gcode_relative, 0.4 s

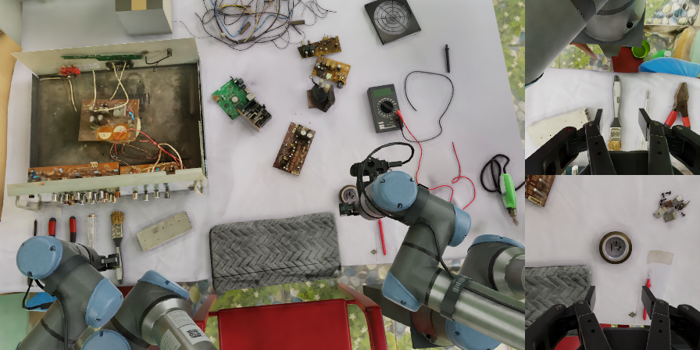R 283 -209 101, 0 0 -100, 4 -100 0, 62. L 195 440 131, -7 -1 -100, -8 100 0, 48. Camera 171 52 1222, 20 -2 -98, -8 -100 0

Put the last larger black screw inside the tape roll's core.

T1 G91 G1 X-4.6 Y0.6 Z5.3 A0.0 B-0.5 C0.0 S70.2
T2 G91 G1 X0.0 Y0.0 Z0.0 A0.0 B0.0 C0.0 S48.1
